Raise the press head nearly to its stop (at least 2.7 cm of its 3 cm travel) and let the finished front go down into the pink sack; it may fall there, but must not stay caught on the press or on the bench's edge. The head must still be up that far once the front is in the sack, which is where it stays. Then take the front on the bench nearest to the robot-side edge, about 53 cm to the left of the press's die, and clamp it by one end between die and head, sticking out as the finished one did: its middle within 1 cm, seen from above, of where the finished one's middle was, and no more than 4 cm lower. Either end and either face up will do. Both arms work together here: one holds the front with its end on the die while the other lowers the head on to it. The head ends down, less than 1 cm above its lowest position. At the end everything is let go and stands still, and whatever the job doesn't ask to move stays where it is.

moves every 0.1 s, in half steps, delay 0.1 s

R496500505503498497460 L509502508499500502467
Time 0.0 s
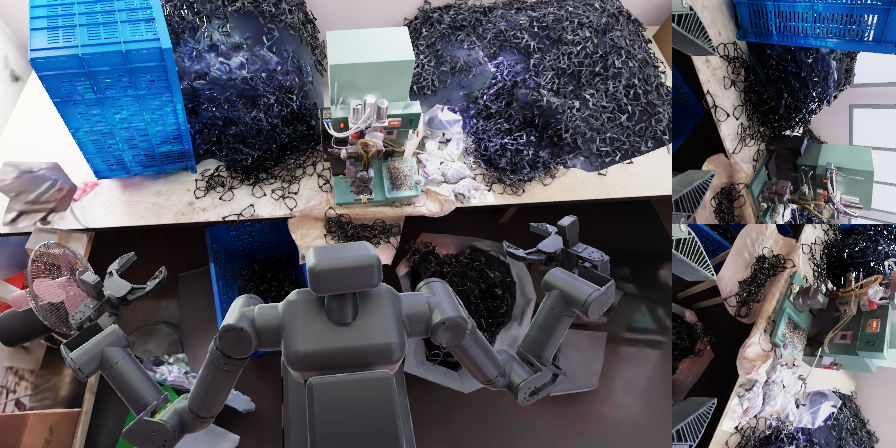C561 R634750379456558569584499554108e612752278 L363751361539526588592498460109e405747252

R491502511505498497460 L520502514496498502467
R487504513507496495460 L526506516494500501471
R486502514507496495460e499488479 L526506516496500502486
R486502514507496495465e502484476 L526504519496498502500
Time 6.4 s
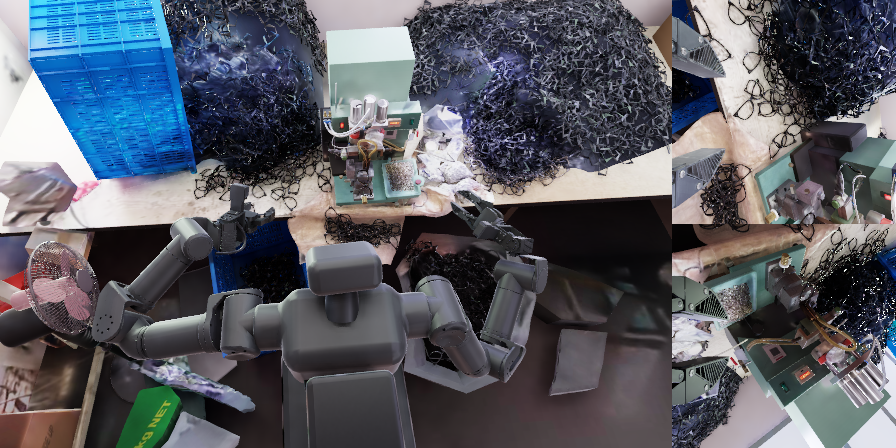C561 R599757417448528581541425552038e601765290 L437763410519566573597499475075e374722301

R488502511505496497500 L525502510499498502500
R487502513507496495500 L530502511
R487502515507496495500 L534500512498500499500
R487502515507496495500 L531500513
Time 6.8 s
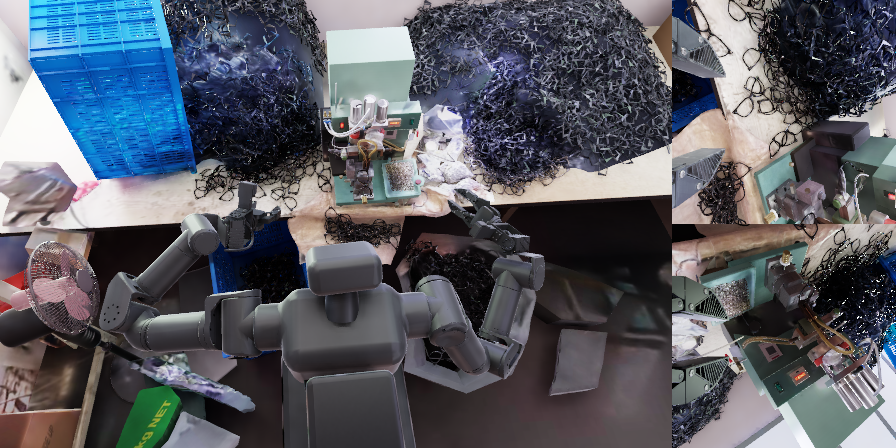C561 R597757419448526581537421549038e601766292 L441764412517567572597499477075e376725307

R489502514507496495500 L531500513497500500500
R487502513507496495500 L530502511
R490502512505496497500 L525500510
R490500512505496497500 L525500508500498500500
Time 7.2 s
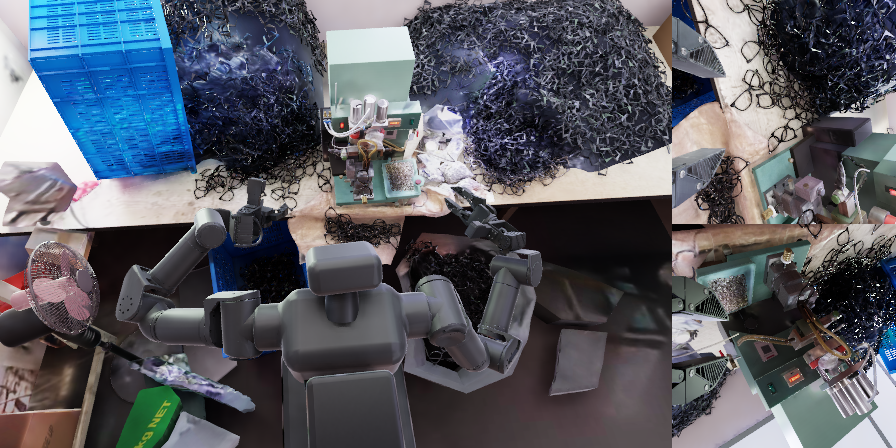C561 R595758422446524581533418547038e601766294 L447764414517568571597499477075e380732314

R489500514507496495500 L526502509
R486502514507496495500 L532504508497498500500
R489502514505496497500 L529504508
R489502514507496495500 L532502508
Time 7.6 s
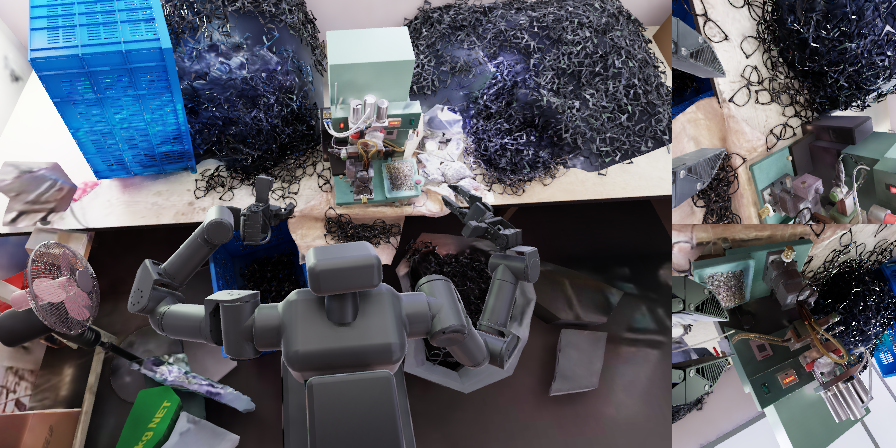C561 R593758424445523580529415544038e602766297 L452765415515569571598500480075e383737320

R489500514507496495500 L529502508
R486500514508496496500 L529504508497498500500
R490500512505498497500 L523504506
R490502512505498497500 L527502504
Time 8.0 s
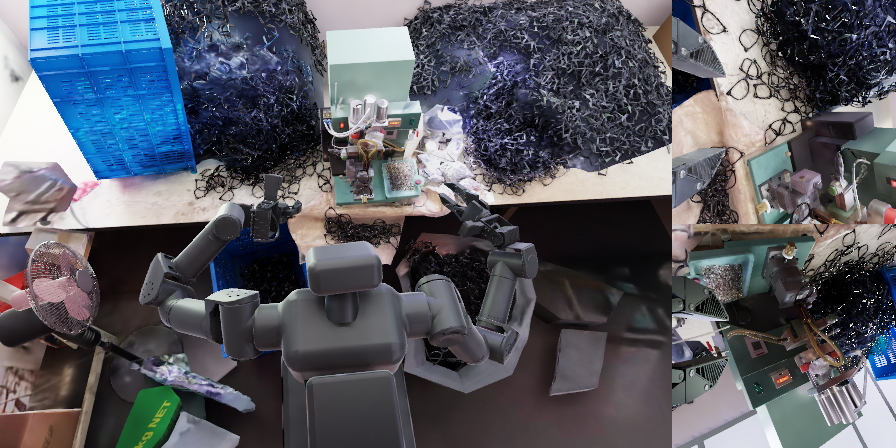C561 R591759427444521580525412540038e602766300 L457766417514570570598500481075e388741326

R490500512507496495500 L528502507
R487502513507496495500 L532502505500498500500
R489500514507496495500 L531502507e511496525
R486502514505496497500 L531504507e508492525
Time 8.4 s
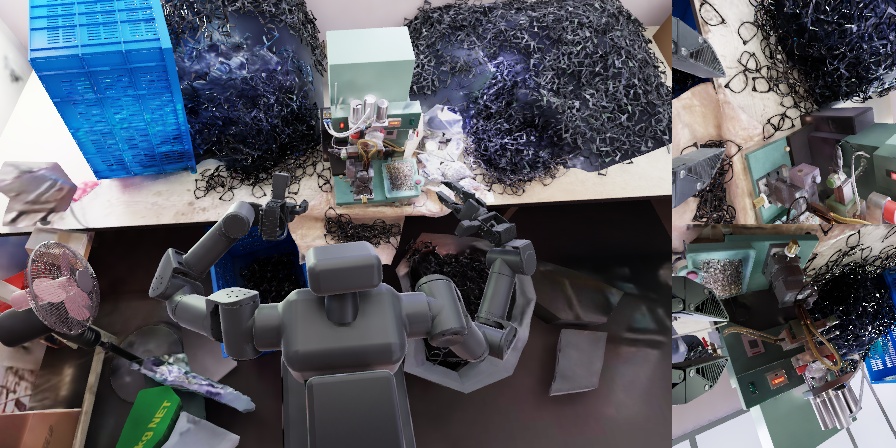C561 R589759429443519580521410537038e602766303 L463766418513570570598500482075e392743330

R487502515505496497500 L526504509499498502500
R487502513507496495500 L528504507
R491500511507496495500 L527502504
R490500512505496497500 L525502505500498500500e508490519
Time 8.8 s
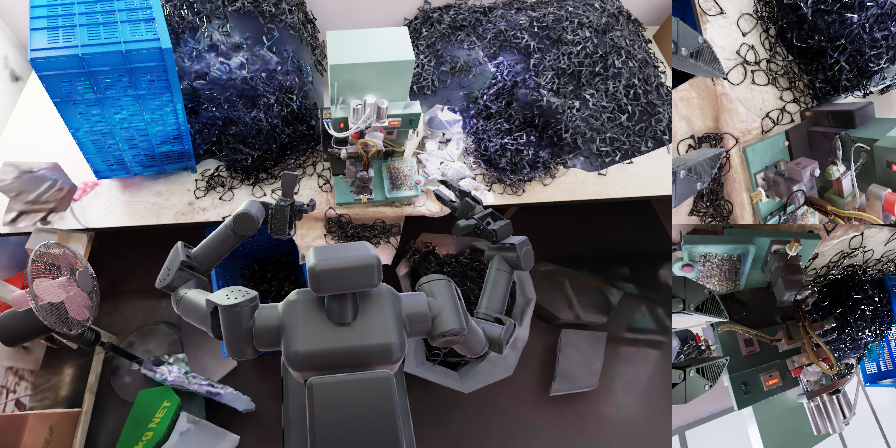C561 R586760431441518579517408534038e602766306 L469767419512571570598500483075e395743335

R489500514505496497500 L526502506e506488521
R487500513507496495500 L527502504
R489500514508496496500 L529502506500498500500
R489500514508496496500 L529502506
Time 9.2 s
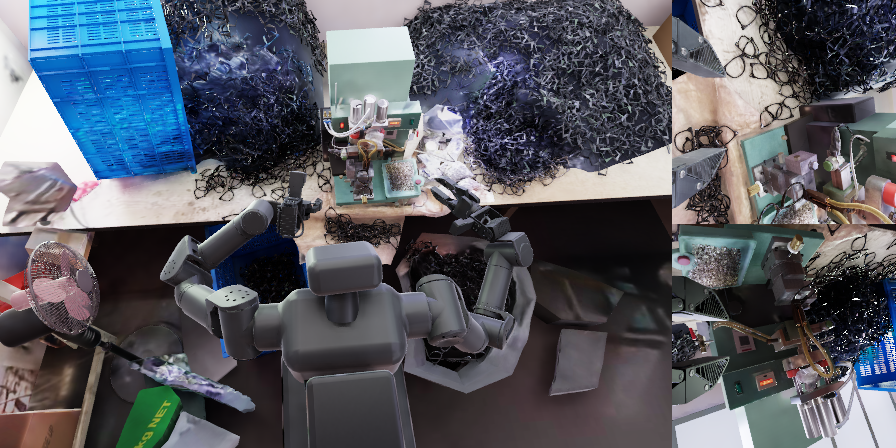C561 R584760434439516578514406530038e602766309 L474768420511571570599500484075e397742339

R487502515507496495500 L529504506500498500500e513492521
R487500515507496495500 L529504506e511486525
R490500512505498497500 L522502505502498501500
R491500511505498497500 L523502503
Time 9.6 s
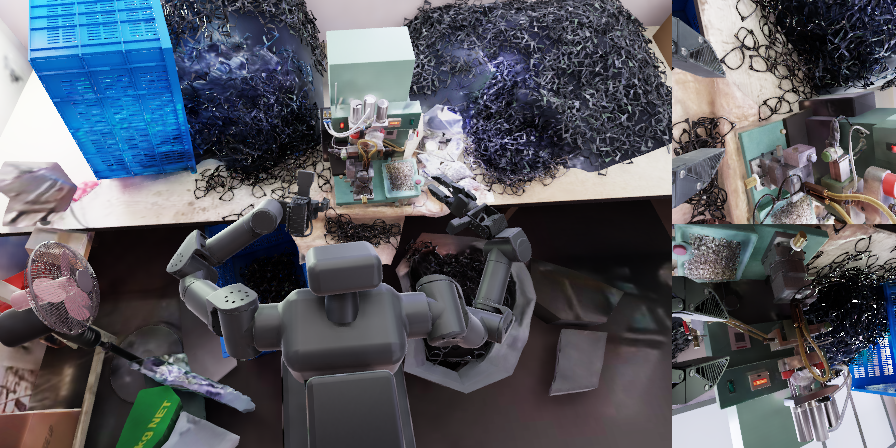C561 R582760436438514577510404526038e602765313 L480768421511571570599500485075e401742343

R488500511505496497500 L527502504
R486502514507496495500 L530502504500498500500e515486525
R487500515507496495500 L529502506e512482526
R486500514507496495500 L527502504500498503500
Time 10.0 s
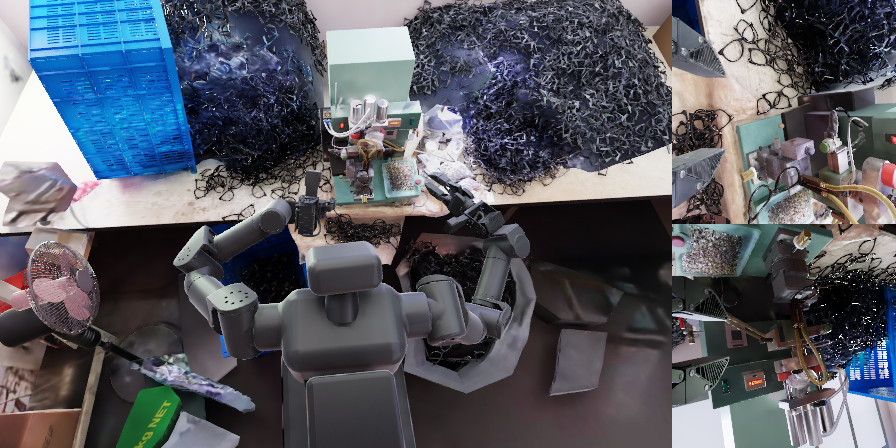C561 R580761438437513576506403522038e602765317 L485769422510571570599499487075e405742347

R489500514507496495500 L529504506
R487500513507496495500 L530504504500498500500
R490500512505496497500 L522502505e510482519
R486498514505496497500 L525502505500498500500e508476522
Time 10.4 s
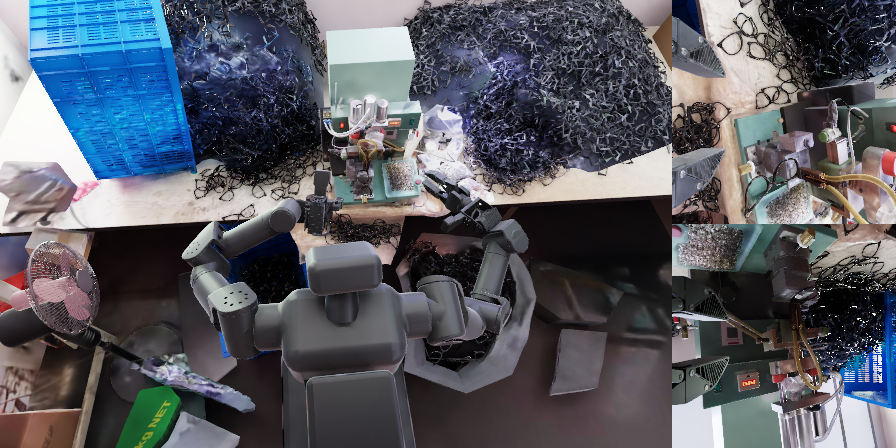C561 R577761441435512575502402518038e602764320 L491770423508571570599500488075e409742350

R485500519505498497500 L523502506
R482500519507496498500 L529504503500498500500
R480502518507496498500 L529504506
R482500519507496495500 L530504504500498500500e521484522
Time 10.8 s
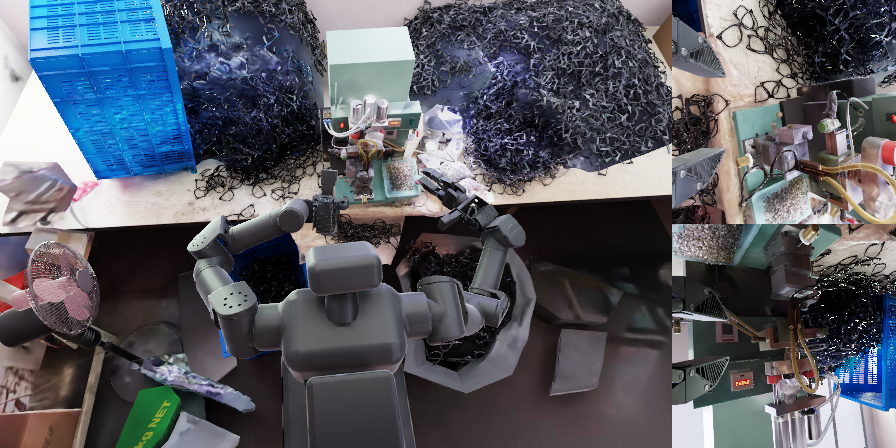C561 R574762444434511574500401514038e601763325 L496770424507571570599500490075e413739354

R482498519507496495500 L527502504e519478524
R482498519505496497500 L529500506502498501500
R484498516505498497500 L525502505
R483500517 L523504503
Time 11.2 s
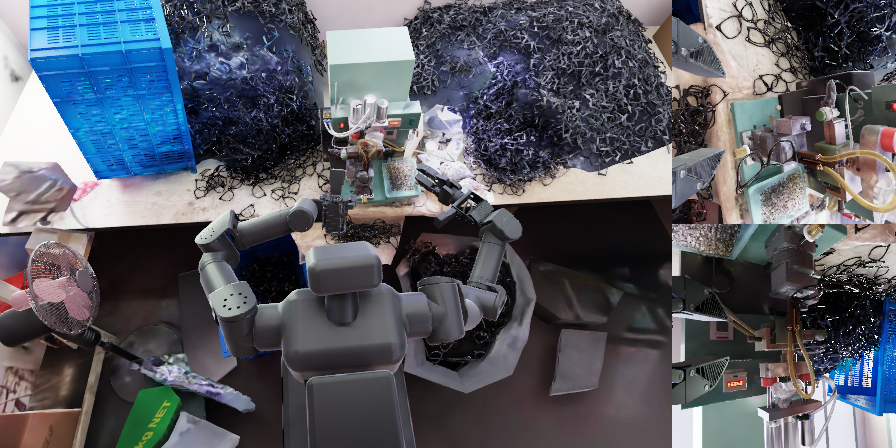C561 R571762448433510573496401510038e600762329 L502771424506571571600500491075e417737358

R480500518 L525504505500496500500e519478521
R481500520503498500500 L529504506e522472523
R481500520 L529502506
R479500522 L527502504
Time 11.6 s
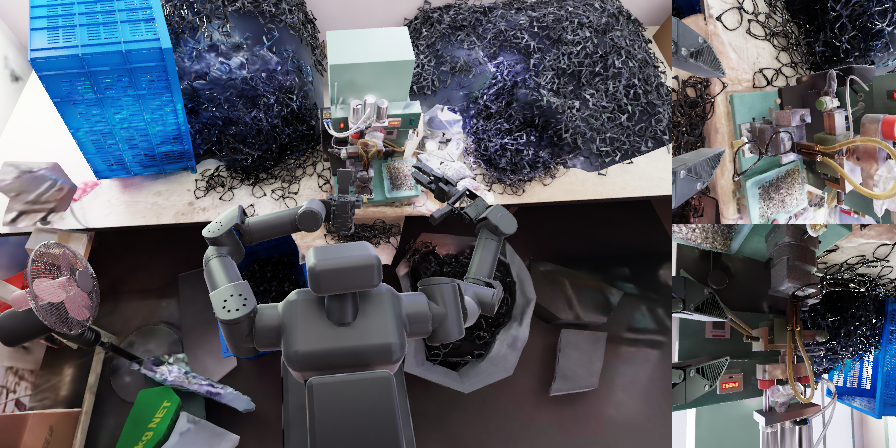C561 R568763451432509573495400508038e599762332 L507771425505571571600499493075e422735361

R478500521501498498500 L529502503500498500500
R479502519 L526502506e526478519
R483500517503498500500 L525504505500498500500e522470521
R484500516 L519500505
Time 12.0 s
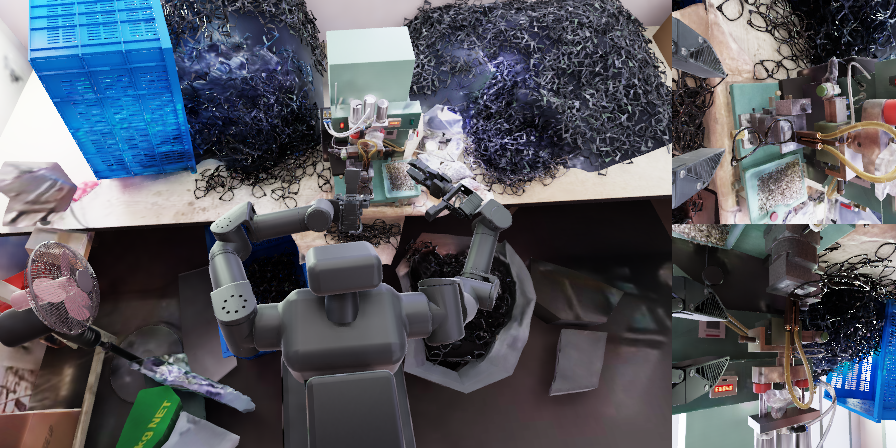C561 R564763455432509572494400507038e597761335 L513772426505571570600499494075e427734364

R486500514 L520502504502498501500
R484500513 L519502502
R487500513 L519502502e517472514
R487500513 L515502504e514464517
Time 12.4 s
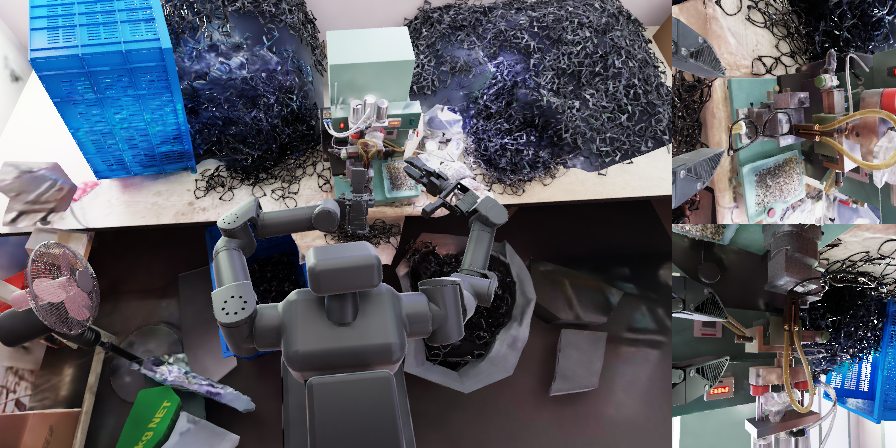C561 R562764458431509572494400506038e596761338 L517773426504571571600499495075e431731366

R488500511 L511498506500498503500
R490500510 L510500503
R491500508 L512502502
R491498508 L509502502e510472510
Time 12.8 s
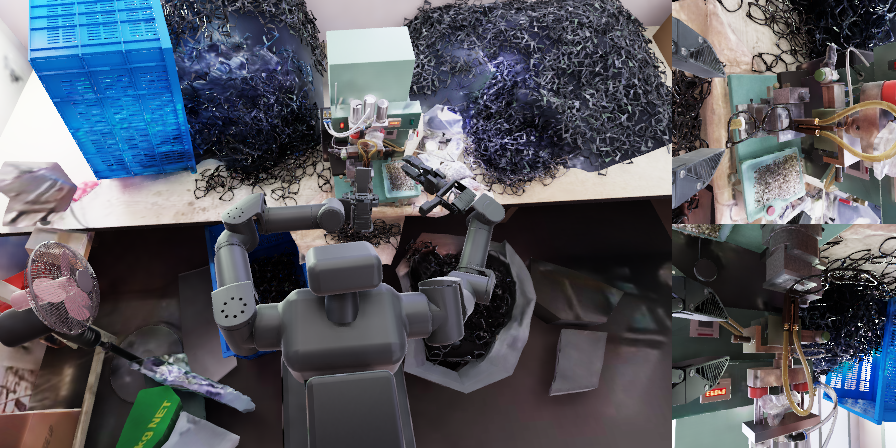C561 R560764460431509572494400506038e595760339 L520773427503571571600500496075e433727368

R492500506 L509502502e508464512
R494500508 L507496504
R494500508 L506500502
R492498506 L507502501
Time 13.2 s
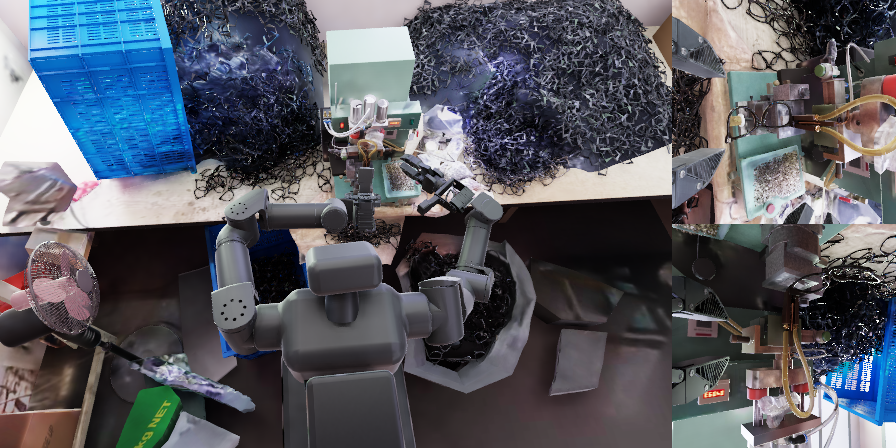C561 R559764461431509572494400506038e595760340 L521773427503571571600500496075e435722369

R493500505 L507502501e511472509
R493502505 L509500502500498500500e511466509
R495500506 L506496505
R493500505 L506500502
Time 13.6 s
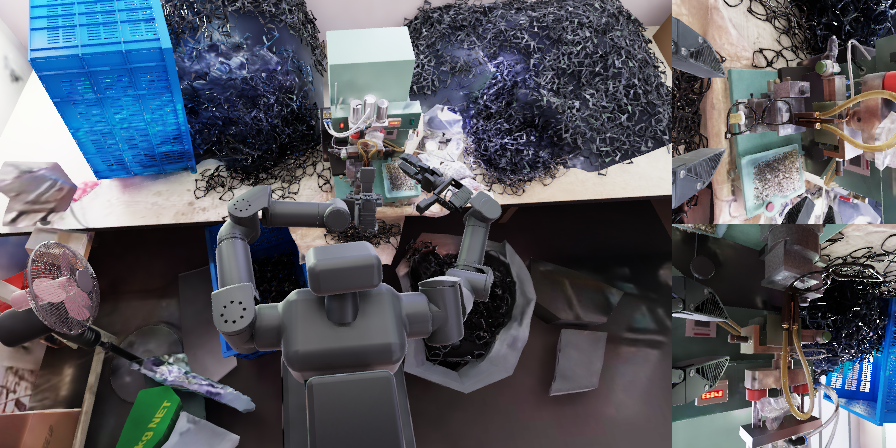C561 R558764462431509572494400506038e594760341 L523773427502571571600500497075e437719371

R493500505 L504502501
R492500506 L507500501e511476506
R494500508 L509502502e512470507
R495498506 L505498504
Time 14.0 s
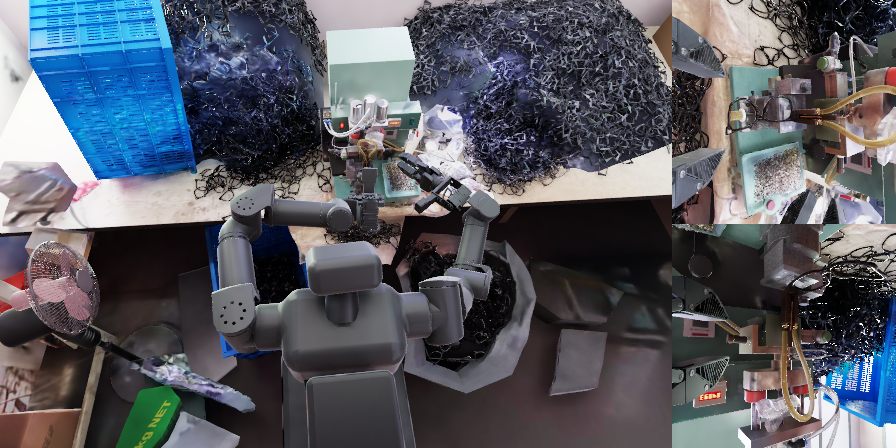C561 R557764463431509572494400506038e594760342 L525774427502571570600500497075e439717371

R496500502
hold
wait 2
R494500508 L500508510500498500500
R489502514 L499516517500496500500
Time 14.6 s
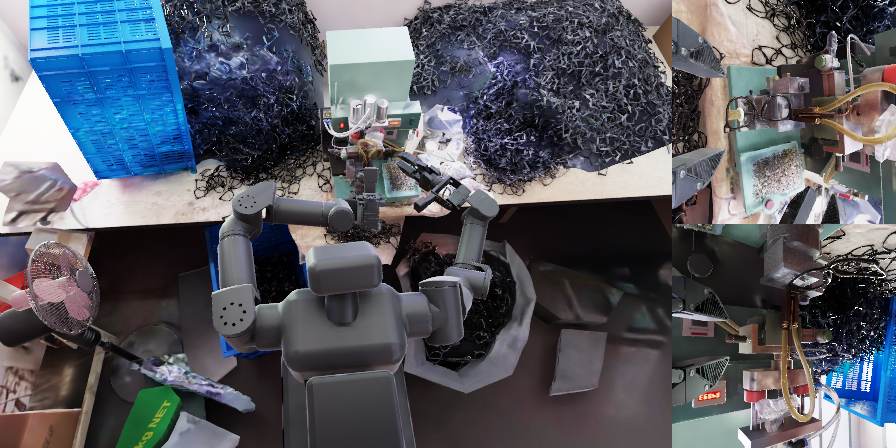C561 R556764463431509572494400506038e593759343 L525774428502571571600500497075e440715372

R485500519 L499522520
R485498519 L499522520500496500500
R485498519 L498522522
R491498514 L501516514500496500500e512492502
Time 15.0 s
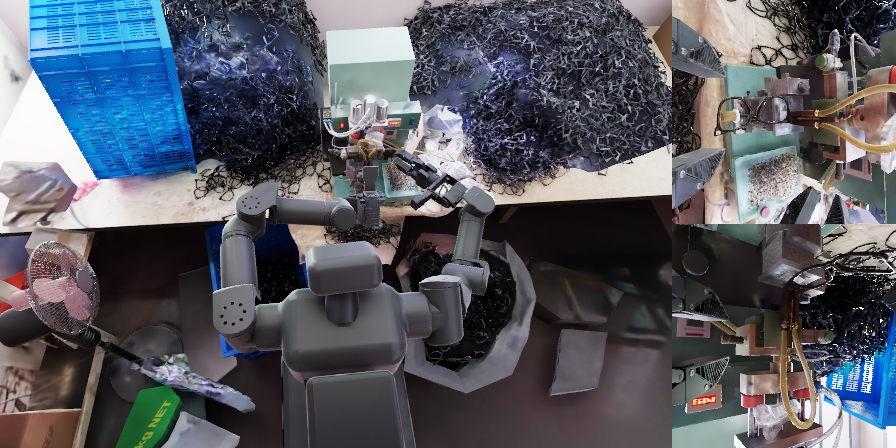C561 R554765467431509572494400506038e592758345 L525777432500571571600500500075e442716372

R490500512 L499516514e512490502
R489500514 L500514518
R487500515 L495516519
R490498512 L499516514500498500500
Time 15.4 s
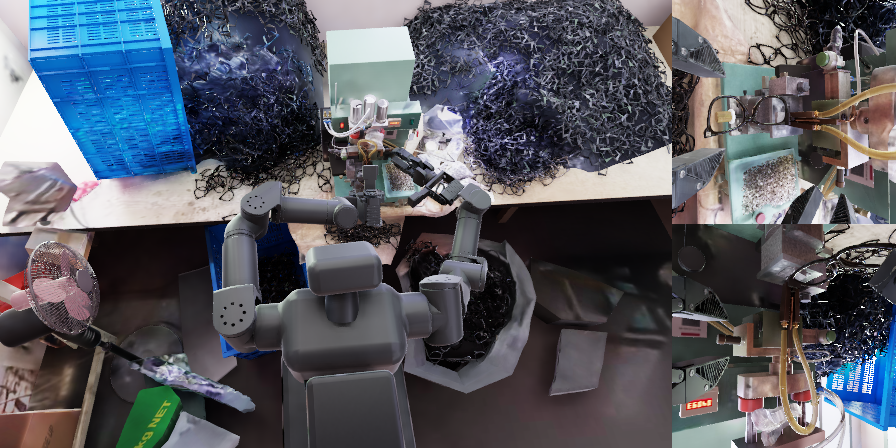C561 R551765469431509572494400506038e591757347 L525780436499571571600500502075e444716372

R491498511 L500518513
R491500511 L501516511
R492500509 L500514510
R494498508 L500512510
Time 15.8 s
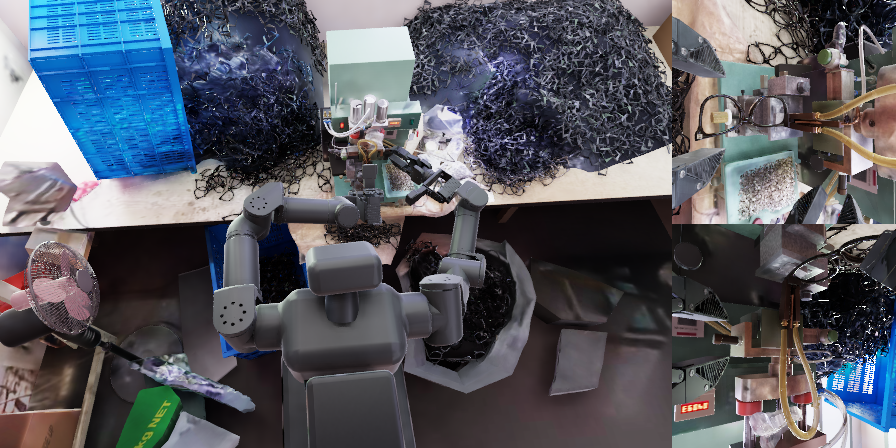C561 R550765471431509572494400506038e590756349 L525783438498571571600499503075e445717372

R494498508 L500512510
R495500506 L501510508
R495500506 L501508506
R496500505 L501506506
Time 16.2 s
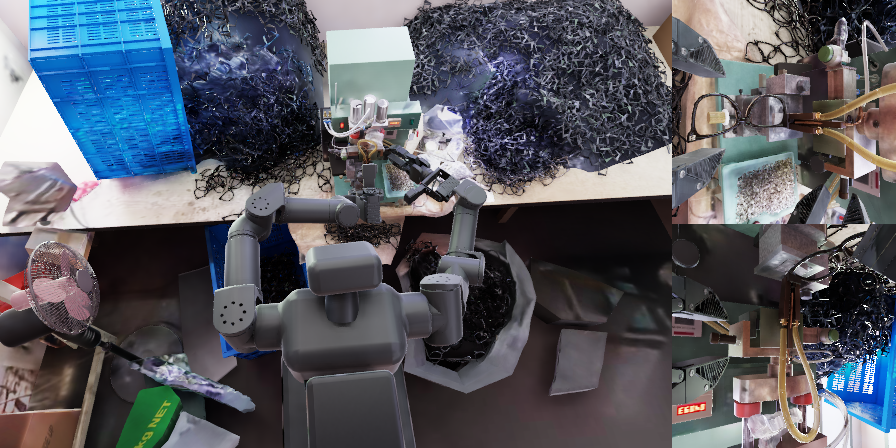C561 R549765472431509572494400506038e589755350 L524785440498571571600500503075e446718372

R496498505 L501508506
R496500505 L500508503
R496500505 L500508503
R496500505 L501506506
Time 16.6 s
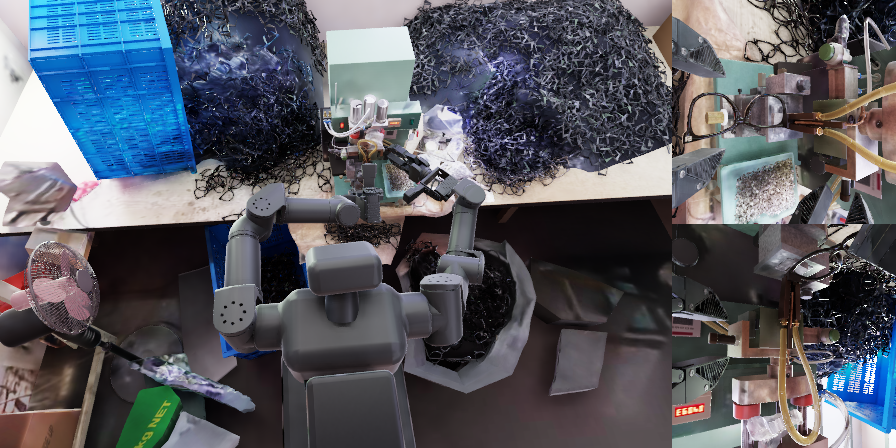C561 R548765473431509572494400506038e589755351 L524786441498571571600500503075e447718371

R496498505 L501506506
R496498505 L499506504
R496500505 L500508503
R496500505 L501508506e501516496
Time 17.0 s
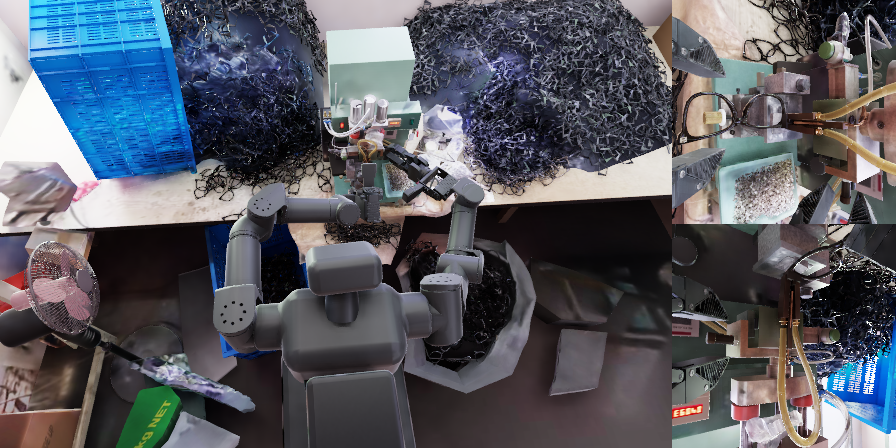C561 R547765474431509572494400506038e589755352 L524787442498571571600500503075e447719371

R496500505 L501508506e501518496
R497498503 L499508504
R497500503 L499506504
R497500503 L500502503
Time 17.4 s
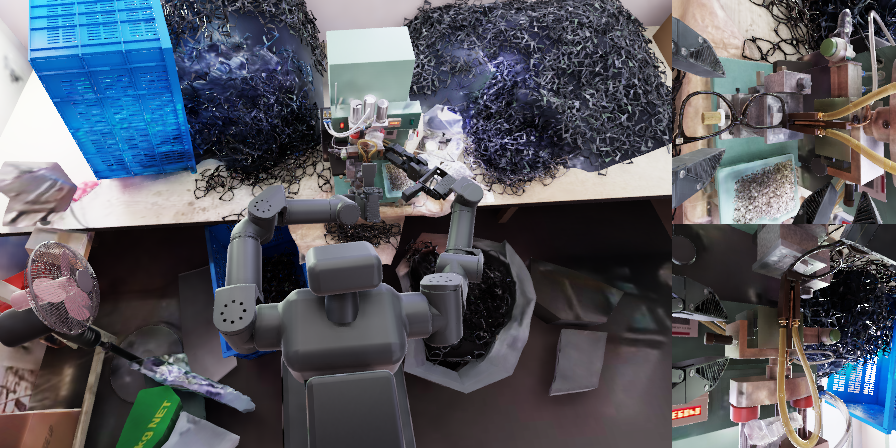C561 R547765474431509572494400506038e588754352 L524789443498571571600500503075e447721371

hold
hold
hold
hold
R500498500500500500461 L500500500500500500460
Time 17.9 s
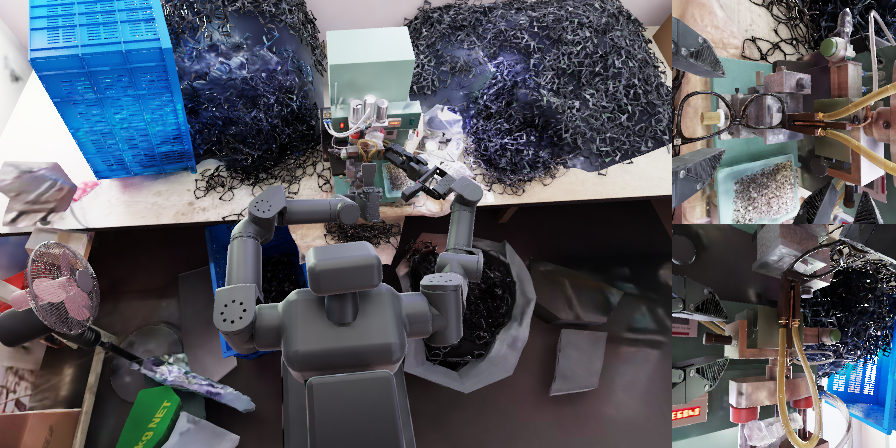C561 R547765475431509572494400506038e588754352 L524789444498571571600500503075e447721371

R500500500500500500461 L500500500500500500460
R500500500500500500471 L500500500500500500460
R499490502502500501486 L500500500500500500460
R499490502502500501486 L500500500500500500460
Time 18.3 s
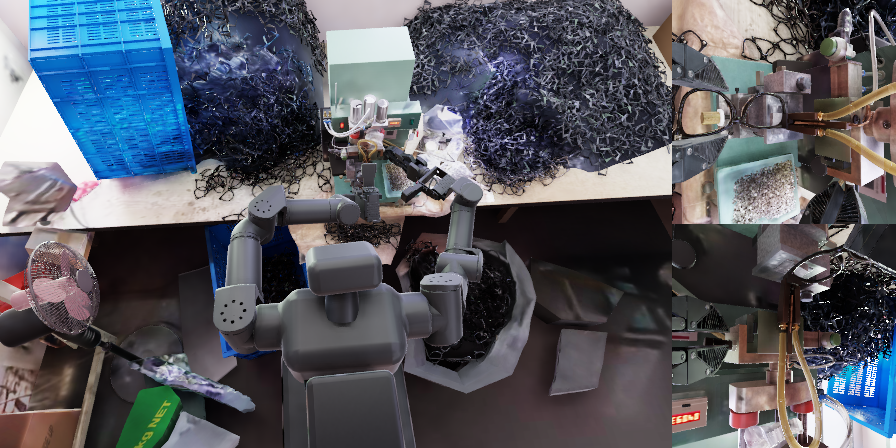C561 R547767475431510572493400507014e588754352 L524789444498571571600500503048e447721371

R499490502502500501486 L500500500500500500460
R499492502 L500500500500500500460
R499492502
R499492502
R499492502
R499492502
R499492502
R499492502
R499492502
R499492502
R499492502
R499492502
R499492502
R499492502
R499492502
R499480502
R497468500
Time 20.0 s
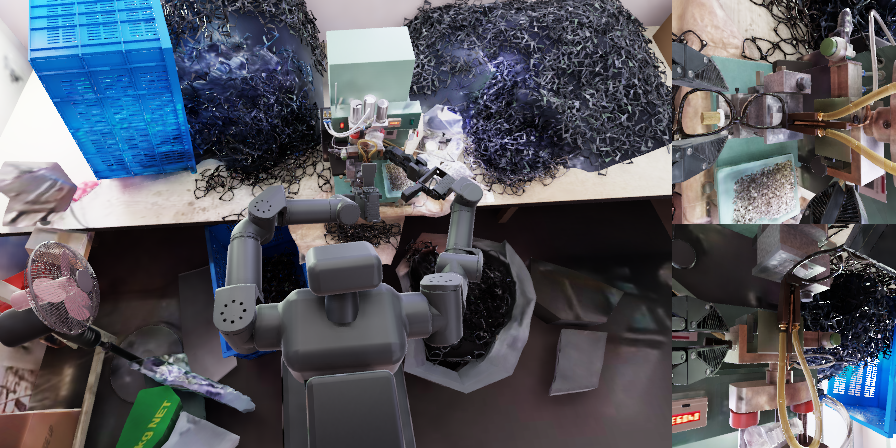C561 R547767475431510572493401508014e588754352 L524789444498571571600500503048e447721371

R497460500
R499450502505500504490
R499442502506500505490
R497432500509500508490
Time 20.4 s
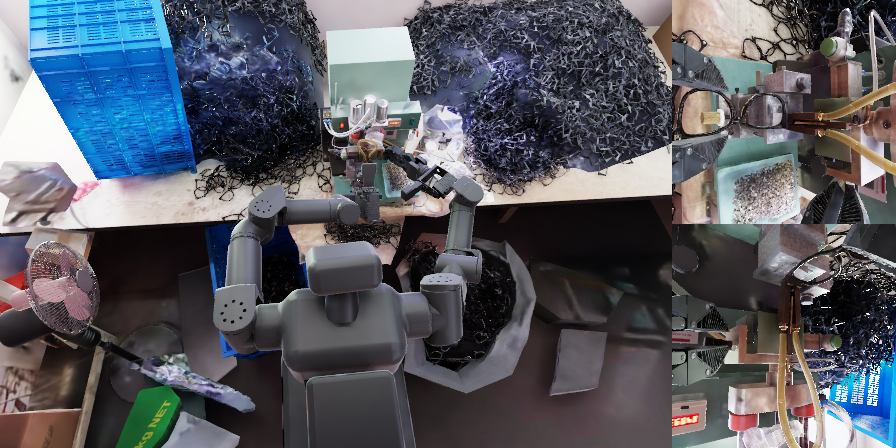C561 R547767475433515572490401512015e588755352 L524789444498571571600500503048e447721371

R497424500511500509490
R498424499511498509490
R498426499512498507490
R497426500512498507490
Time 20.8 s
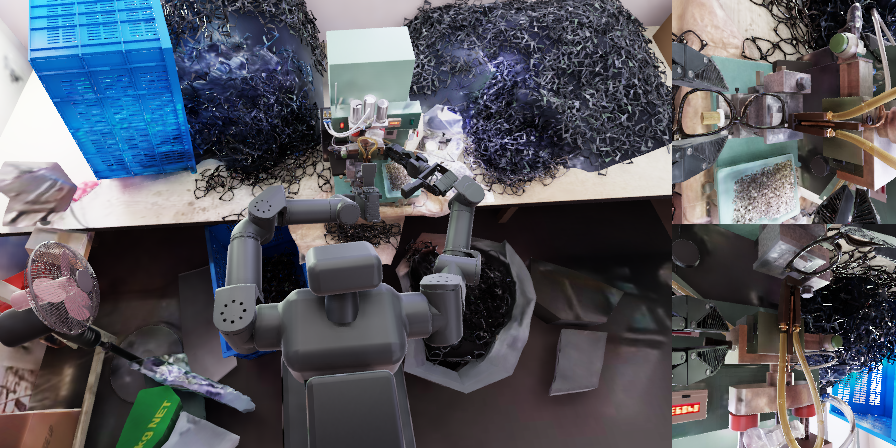C561 R547763475433516573490401512015e587756351 L524789444498571571600500503048e447721371

R497426500512498507490
R499428502511498509490
R499432502511498509490
R497436500512498507490
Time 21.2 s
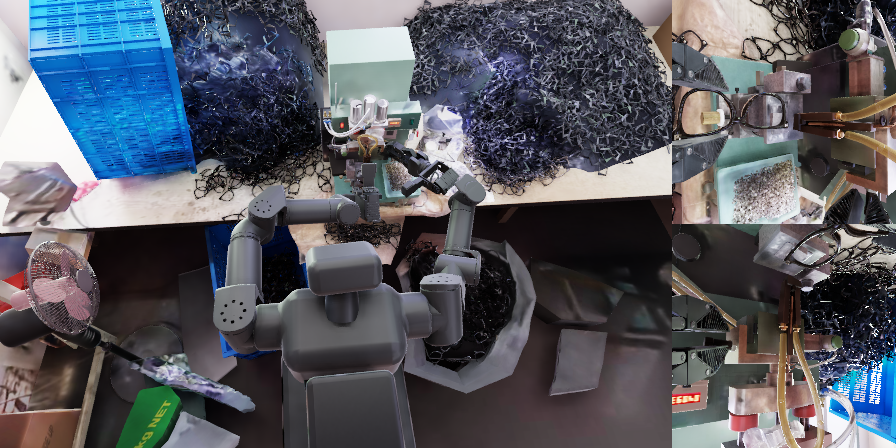C561 R547760475433516573490401512015e587756351 L524789444498571571600500503048e447721371

R497438500512498507490
R499440502512498507490
R499444502511498509490
R497444500511498509490
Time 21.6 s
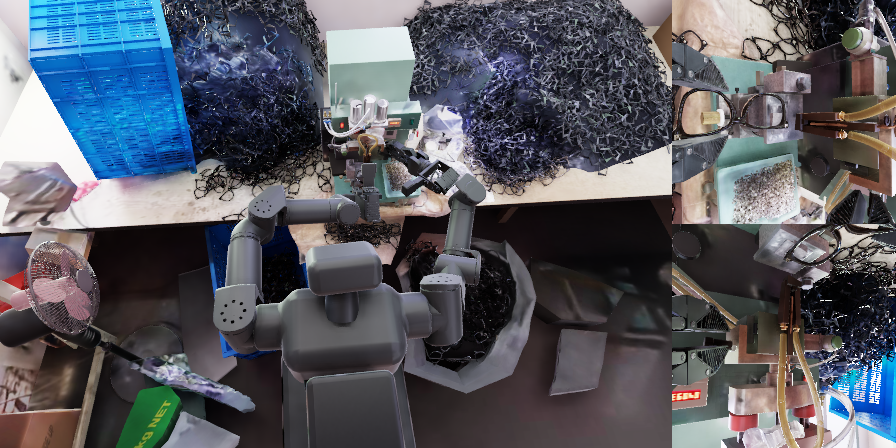C561 R547759475433515573490401512015e587756351 L524789444498571571600500503048e447721371

R499452502511498506490
R499452502511498506490
R499456502511498506490
R499462502509498508490
R499466502509498508490
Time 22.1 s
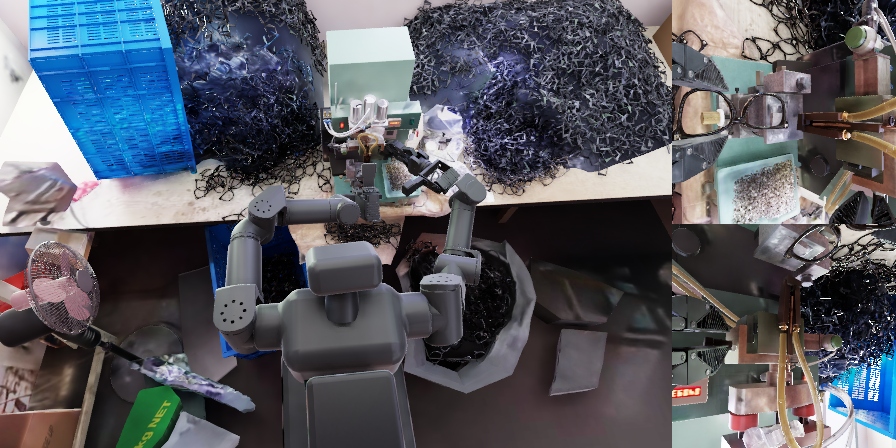C561 R547759475433514573491401511015e587756351 L524789444498571571600500503048e447721371

R499468502509498505490
R499472502507500504490
R499474502507500504490
R499476502507500504490
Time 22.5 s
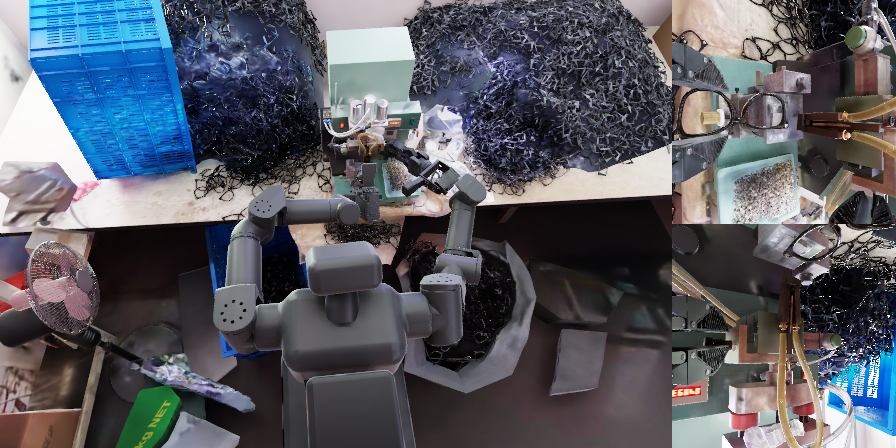C561 R547759475432513573492401510015e587755352 L524789444498571571600500503048e447721371

R499480502506498505490
R499482502505498504490
R499484502
R499488502
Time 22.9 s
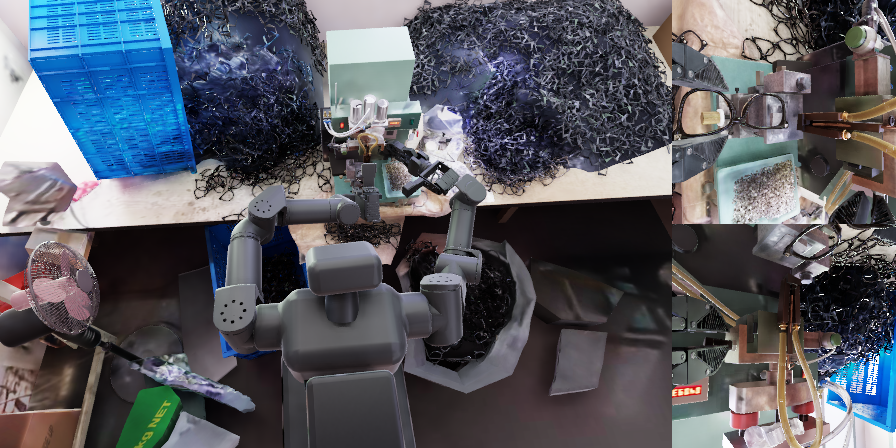C561 R547759475432512572493401509014e588755352 L524789444498571571600500503048e447721371

R499490502
R499492502
R499496502
R499498502
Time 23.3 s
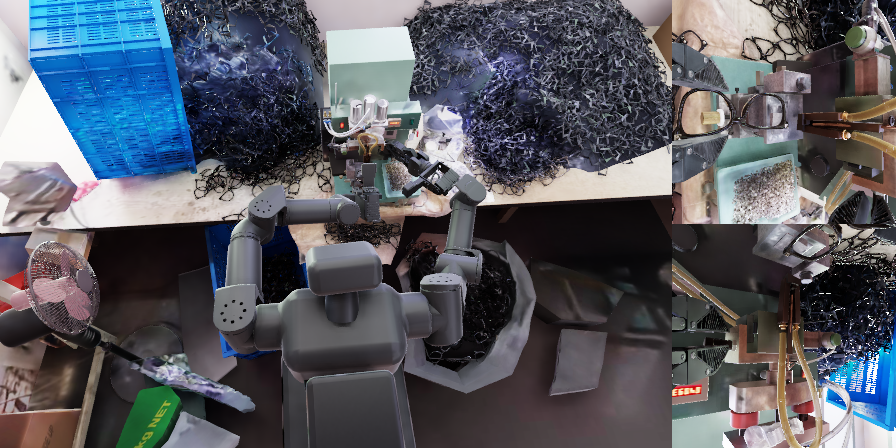C561 R547759475432511572493401508014e588755352 L524789444498571571600500503048e447721371

hold
hold
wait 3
R499498502502500501532 L500500490
R499498502502500501532 L501498477
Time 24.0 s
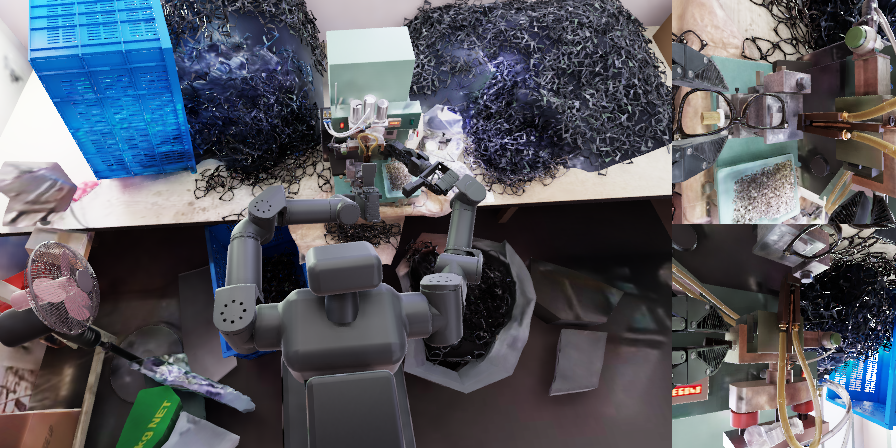C561 R547759475432510572494400507016e588755352 L524789443498571571600500503048e447721371

R499500502500500500527 L500500469
R501518498497502497510 L500500469
R501524498495502496500 L500500469
R503524497 L500500469
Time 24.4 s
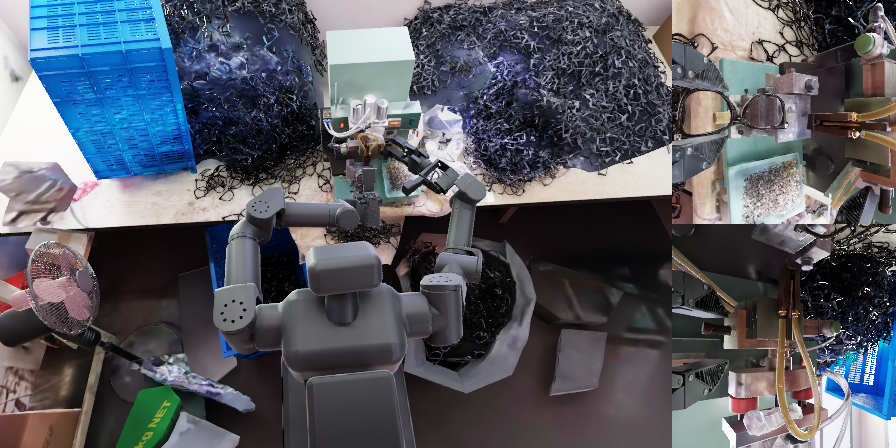C561 R546755475431507573495400505045e588755352 L525788438498571571600500503048e446722371

R504518498 L500502482
R503512500 L497504482
R503508500 L493504476
R502504501 L494506469500504500490
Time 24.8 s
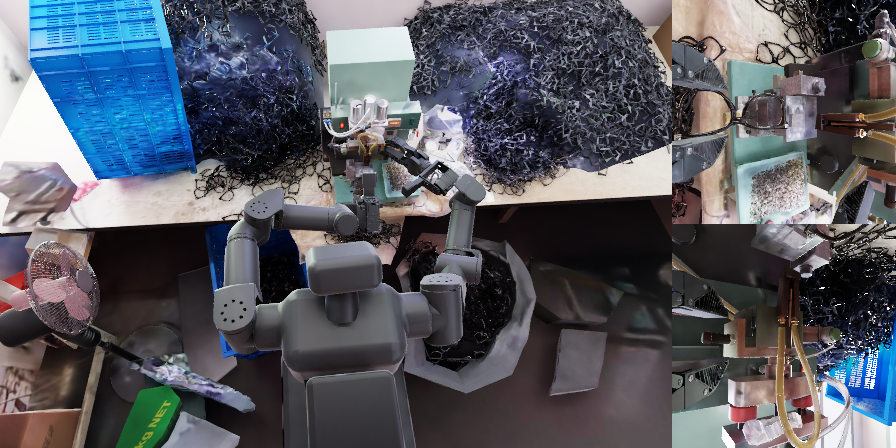C561 R546757475432508573494400506045e588755352 L524788433498571571600500503048e444723370

R500504500 L494506469
L491506470
L494506469499502502490
L497506479
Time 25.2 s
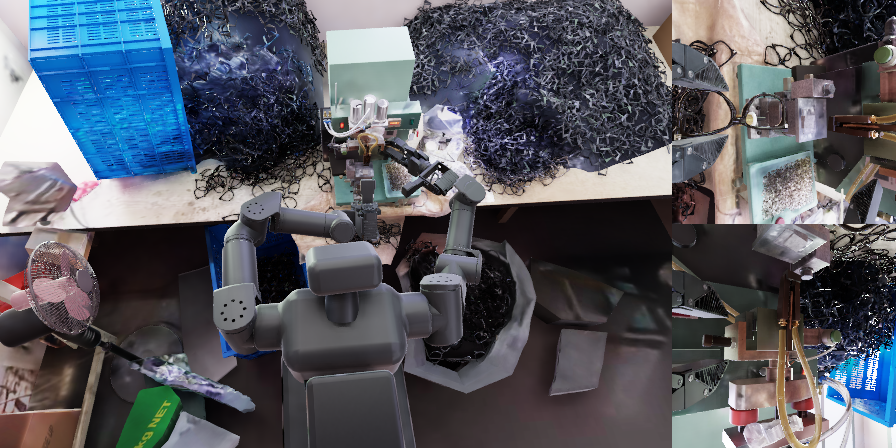C561 R546758475432509573494400507045e588755352 L523789427500571571600500501047e441724370

L489510488500504500490
L482518490498506499490
L478524489497508500490
L479522488499508502490
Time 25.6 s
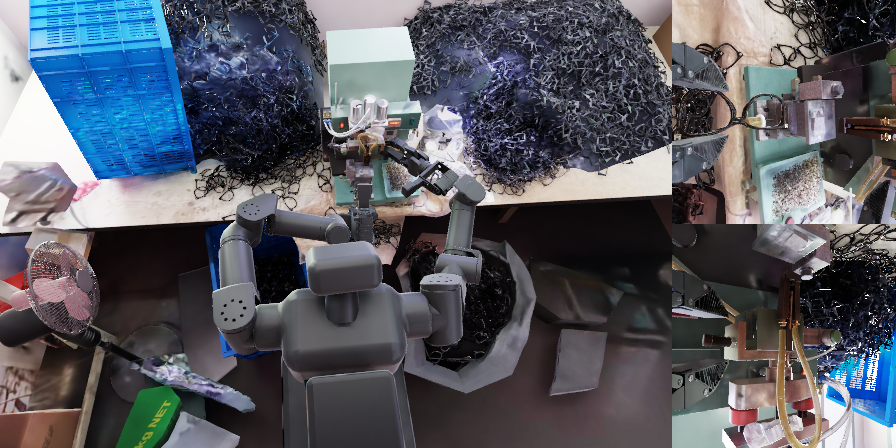C561 R546758475432509573494400506045e588755352 L521792425502571570600500497047e437724369

L479520488499508502490
L480522486499508502490
L479520488499508502490
L479522491497508500490
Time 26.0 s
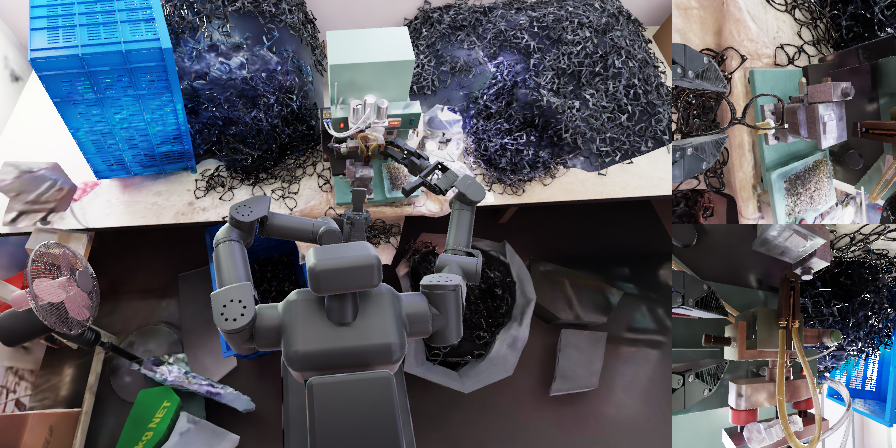C561 R546758475432509573494400506045e588755352 L517795423506571570600500492047e432725368

L479522493497508500490
L478522495499508502490
L478522495499510502490
L475522495499510502490
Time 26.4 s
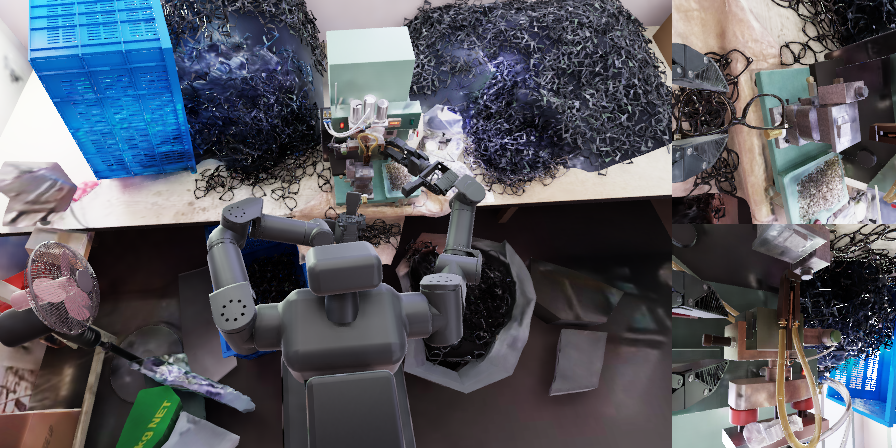C561 R546758475432509573494400506045e588755352 L514800421510572568599500485047e427725367

L475520495499508502490
L478522495499508502490
L484516497
L481516498499506502490
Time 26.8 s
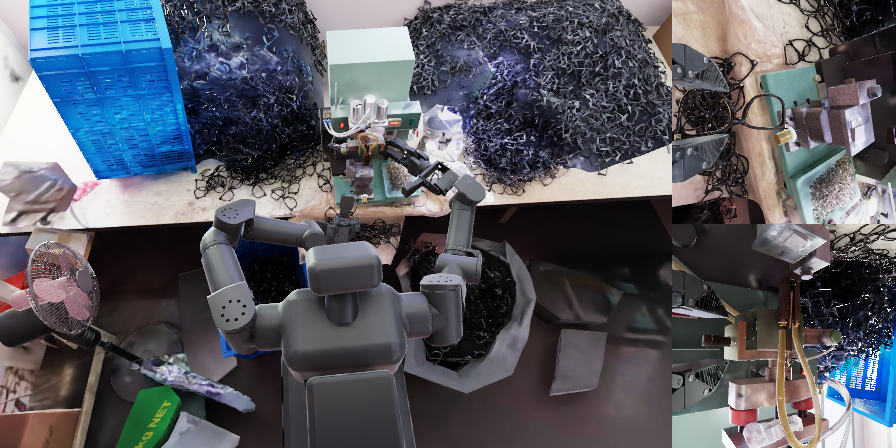C561 R546758475432509573494400506045e588755352 L509804421514573567598500480047e422725365

L483518496500508500490
L475522495499508502490
L477522494497508500490
L477520497499508502490
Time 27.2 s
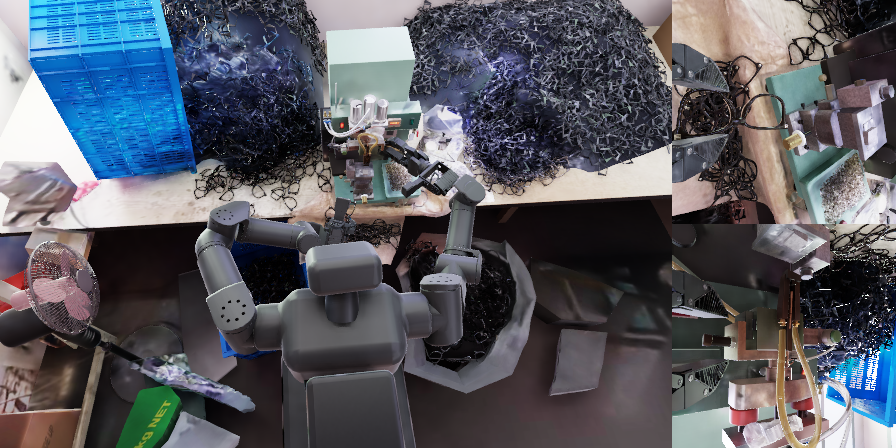C561 R546758475432509573494400506045e588755352 L506808420517573566597500474047e418724364

L477520497499508502490
L478522495499508502490e476508485
L481516498e482510488
L483518496497506500490
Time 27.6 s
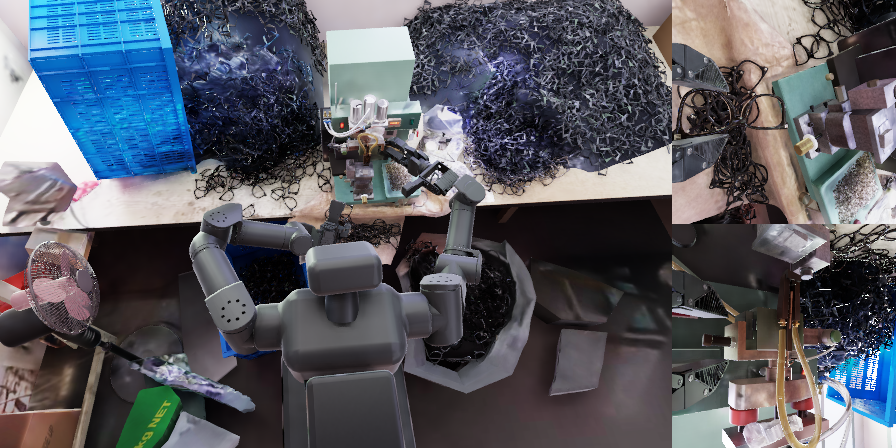C561 R546758475432509573494400506045e588755352 L502812419520574564595501469047e414725362

L484518497498508499490
L473522498499508502490
L475522495499508502490
L474522497499508502490
